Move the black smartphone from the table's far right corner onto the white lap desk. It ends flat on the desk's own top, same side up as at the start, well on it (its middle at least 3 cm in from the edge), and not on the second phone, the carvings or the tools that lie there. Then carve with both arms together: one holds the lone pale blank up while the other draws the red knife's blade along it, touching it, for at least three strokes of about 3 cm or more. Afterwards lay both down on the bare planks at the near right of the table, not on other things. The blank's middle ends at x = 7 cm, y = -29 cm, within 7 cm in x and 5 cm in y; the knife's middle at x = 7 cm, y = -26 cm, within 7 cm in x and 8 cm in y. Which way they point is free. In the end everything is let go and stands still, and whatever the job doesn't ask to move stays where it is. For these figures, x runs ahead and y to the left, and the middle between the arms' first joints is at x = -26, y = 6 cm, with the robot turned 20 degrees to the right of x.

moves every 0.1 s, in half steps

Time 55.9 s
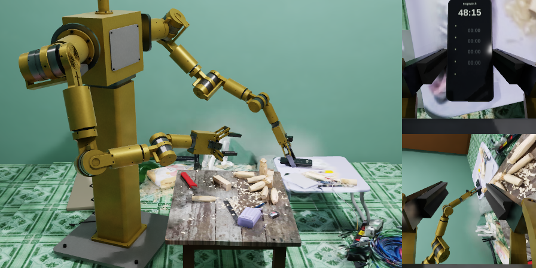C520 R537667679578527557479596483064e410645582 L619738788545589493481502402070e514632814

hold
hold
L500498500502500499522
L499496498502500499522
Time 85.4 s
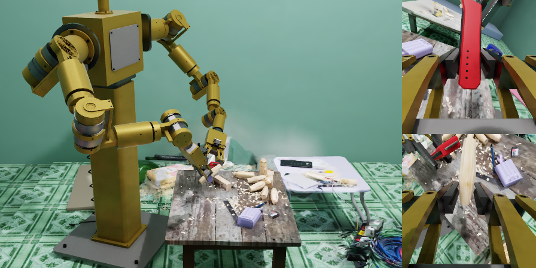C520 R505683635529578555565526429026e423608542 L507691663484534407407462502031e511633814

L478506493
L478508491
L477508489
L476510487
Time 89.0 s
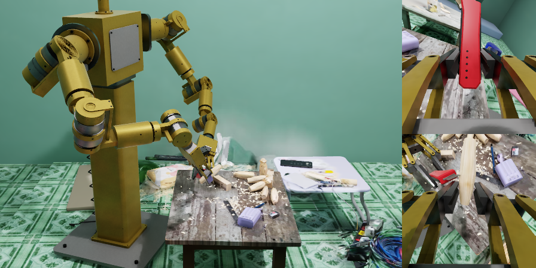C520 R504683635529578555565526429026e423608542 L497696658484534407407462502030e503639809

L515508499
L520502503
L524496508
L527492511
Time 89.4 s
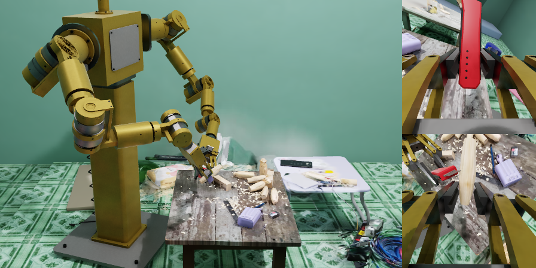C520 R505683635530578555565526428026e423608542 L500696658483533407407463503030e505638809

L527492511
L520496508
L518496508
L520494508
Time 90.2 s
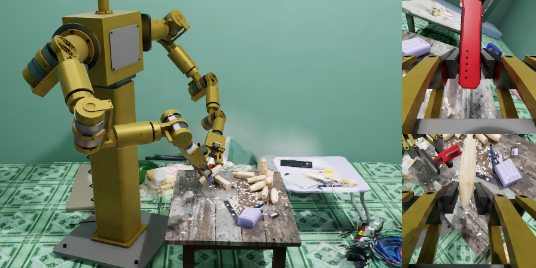C520 R505683635530578555565526428026e423608542 L507693661483533407407463503030e510634812

L515496505
L510498505
L500492506
L492486507
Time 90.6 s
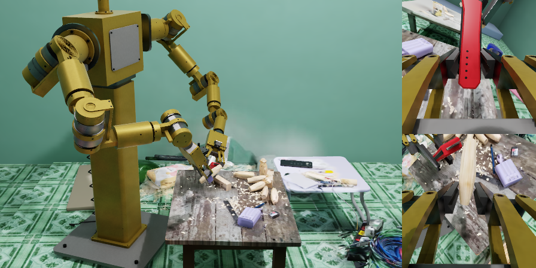C520 R505683635529578555565526429026e423608542 L508692662484534407407463502030e511633813

L488482509
L484480510
L491488505
hold
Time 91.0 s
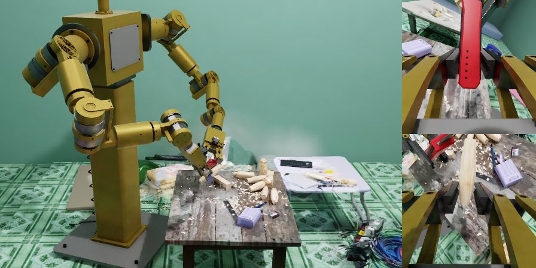C520 R504683635529578555565526429026e423608542 L506689664484534407407462502030e511633816

hold
hold
R503516497496500501490e507504508
R510552488486500507490e527512527
R518592479475502513490e551520552
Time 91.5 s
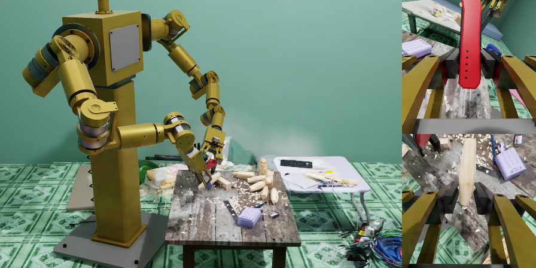C520 R504692632525584549564523427026e426610546 L506689664484534407407462502030e511633816

R518614474466502519490e567522574
R511620466459502521490e575518590
R507602461456502520490e575510594
R502576459457500518490e565502591
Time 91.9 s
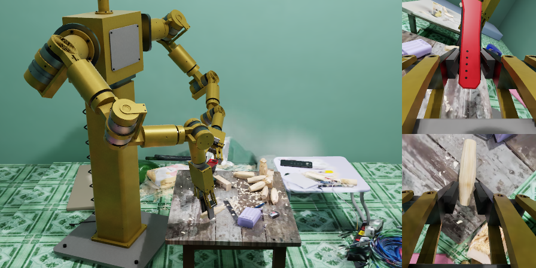C520 R506716621512598519559508420026e440613563 L506689664484534407407462502030e511633816

R502550465464500511490e549498578
R504522482479500506490e530496549
R503504497492498503490e512498521
hold
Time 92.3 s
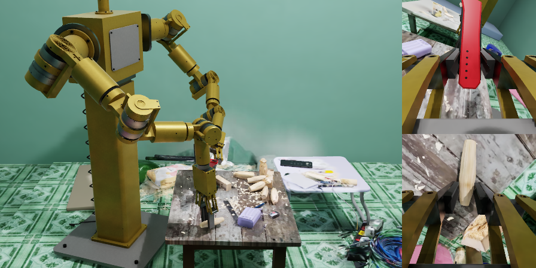C520 R506721617507600505559500420026e446613572 L506689664484534407407462502030e511633816

hold
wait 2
L490502497e499500496
L467506484503506501490e503498480
L435512468506514504490e507494455
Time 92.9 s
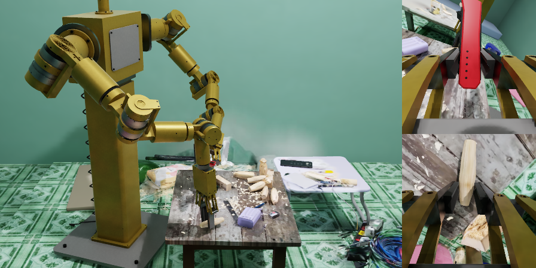C520 R506721617507600505559500420026e446613572 L502690662482535408408461503030e512632813

L412518455507522502490e512488432
L393522452509526501490e512480415
L384530455515528499490e511470402
L383540464519532493490e509460390
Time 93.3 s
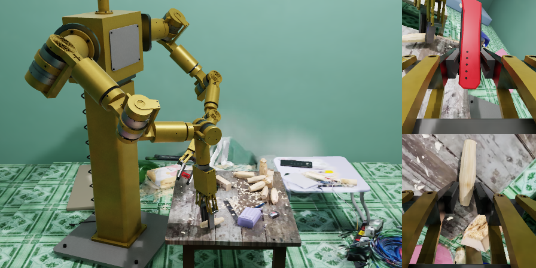C520 R506721617507600505559500420026e446613572 L479698654464544417411458516030e514628795

L397550474522534486490e505450383
L422558486525530480490e498442384
L456564495527528473490e491434386
L493566505529524468490e485430393
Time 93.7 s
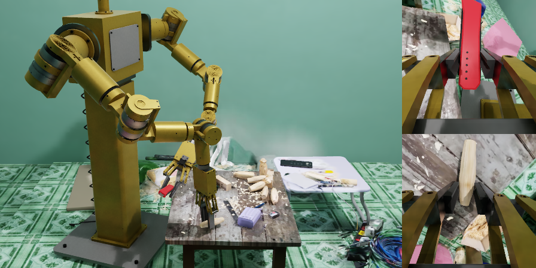C520 R506721617507600505559500420026e446613572 L465712653456565437410465526030e513616772

L533560503527520463490e477428402
L562546501524516460490e472430412
L586530497519510459490e472434427
L595514491514506461490e473442442
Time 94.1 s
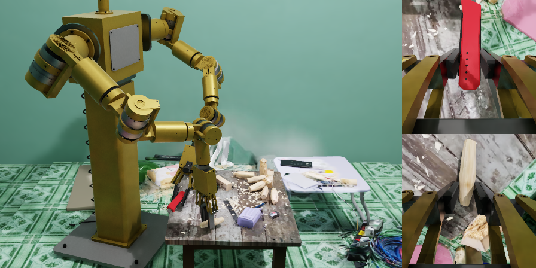C520 R506721617507600505559500420026e446613572 L479722654472584454406485530030e508603755

L590502491511502466490e475452454
L573492491508502474490e480466467
L543490491503502484490e487480481
L515496495502500493490e493492492
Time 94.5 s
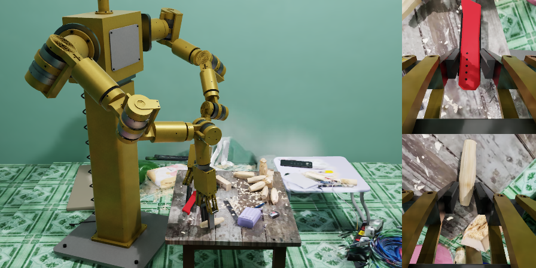C520 R506721617507600505559500420026e446613572 L492721653486590459405499530030e505596749

hold
hold
hold
hold
R498504501 L500504500
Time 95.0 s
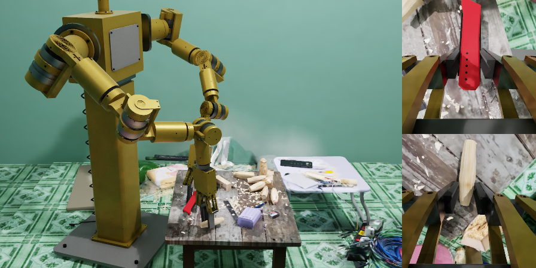C520 R506721617507600505559499420026e446613572 L492721652487590459405500530030e504596748

R500506500 L500508500
R500506500 L500508500
R501506502 L498508501
R501506502 L498508501
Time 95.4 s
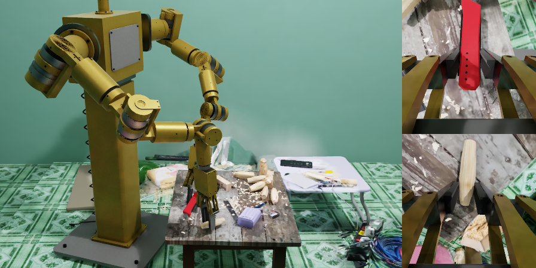C520 R507722617508600504559499420026e446613573 L492723652487590459405500530030e503598748

R498506501 L498508501
L500504500
R498504501 L500504500
R500504500 L500504500
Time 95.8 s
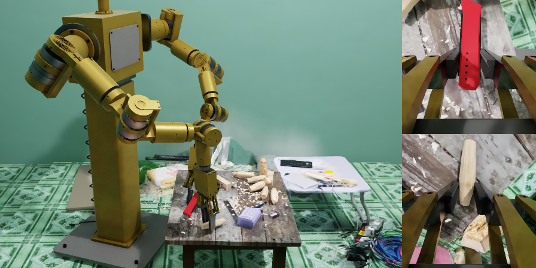C520 R507723617508600504559499420026e446613573 L492724652487590459405500530030e503599749

R500504500 L498506501
R500504500 L498506501
R498504501 L499506503
R499504503 L500506500
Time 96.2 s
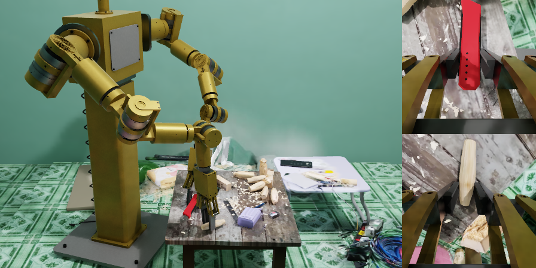C520 R507723617508600504559499420026e446613573 L492725652487590459405500530030e502600749

R500504500 L500504500
R500504500 L498504501
R500504500 L500506500
R499504503 L498506501
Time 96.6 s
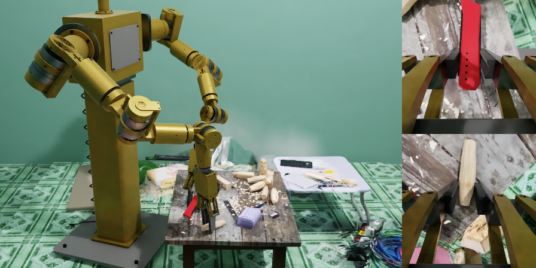C520 R507724617508600504559499420026e446614573 L492726652487590459405500530030e501602749

hold
hold
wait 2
R500500500500500500524 L500500500500500500526
R500500500500500500524 L500500500500500500526
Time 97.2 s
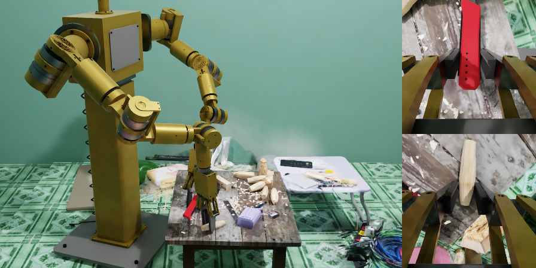C520 R507724617508600504559499420036e446614574 L492726652487590459405500530040e501602749

R500498500500500500521 L500500500500500500523
R500498500500500500505 L502498499500500500506
R500488500 L502486499
R500476500 L500476500
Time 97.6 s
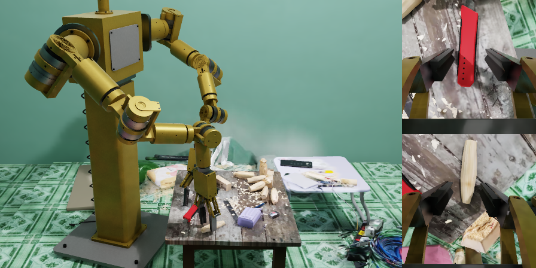C520 R506723617507600504560499420048e446614573 L491725653487590459405500530054e502600749

R502480499 L502480499
R503480497 L504478499
R501474497 L502474499
R502472499 L504470499
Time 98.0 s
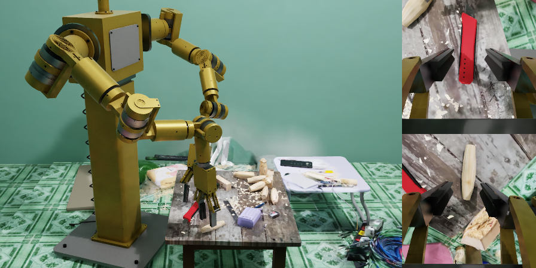C520 R506719617507600505560499420048e447612572 L491720653487590459405500530054e505595748

R502478499 L504476499
R502478499 L503476497
R501474497 L502474499
R504472499 L502470499
